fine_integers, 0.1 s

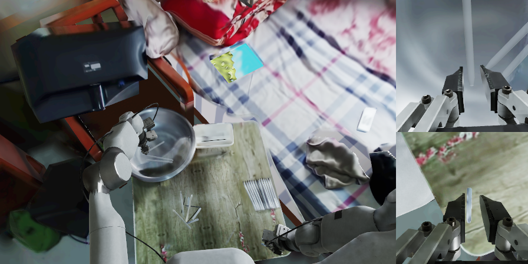R 173 -270 84, 8 21 -97, 93 -36 -1, 19. L 629 239 21, 0 0 -100, -86 -51 0, 19. Camera 75 16 1336, 44 -3 -90, -6 -100 0
17335,-27014,8430,-24743,-16886,-2799,1906,62857,23891,2081,-27271,15587,-74,1857

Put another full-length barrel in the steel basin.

17339,-27022,8429,-24733,-16868,-2807,1941,62884,23917,2278,-27243,15626,-62,1972
